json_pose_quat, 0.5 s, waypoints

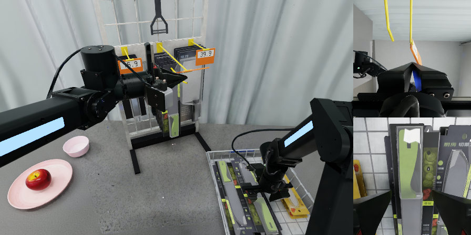R 272 -315 66, -2 0 -100, 1 100 0, 67. L 358 -32 517, 31 -95 -2, 2 -1 100, 0. Camera -57 3 709, 80 -4 -60, -6 -100 -1
{"right": {"position": [0.272, -0.315, 0.066], "rotation": [0.010, -0.003, -1.000, 0.001], "gripper": 0.067}, "left": {"position": [0.358, -0.032, 0.517], "rotation": [0.693, 0.704, 0.117, 0.103], "gripper": 0.000}}

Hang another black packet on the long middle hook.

{"right": {"position": [0.272, -0.315, 0.049], "rotation": [0.010, -0.002, -1.000, 0.001]}, "left": {"position": [0.359, -0.032, 0.517]}}
